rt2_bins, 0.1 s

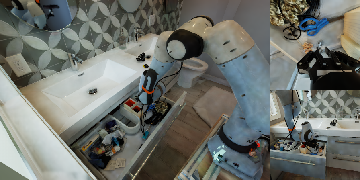R 595 -26 -228, 27 -14 -95, 25 97 -7, 30. Camera 59 527 524, 57 -51 -64, -67 -75 0

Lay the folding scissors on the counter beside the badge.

0 129 128 125 129 127 128 164
